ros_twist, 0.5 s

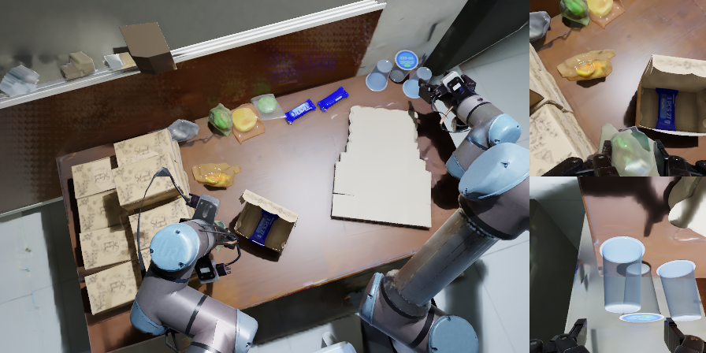R 667 -600 123, 87 0 -50, -1 100 0, 79. L 401 134 195, 21 -18 -96, -60 -80 2, 45. Camera 215 66 1146, 28 -9 -95, -30 -96 0

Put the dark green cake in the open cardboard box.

right_twist: {linear: {x: 0.000, y: 0.000, z: 0.000}, angular: {x: 0.00, y: 0.00, z: 0.00}}
right_gripper: {position: 0.080}
left_twist: {linear: {x: -0.005, y: 0.002, z: -0.003}, angular: {x: 0.00, y: -0.02, z: -0.05}}
left_gripper: {position: 0.045}
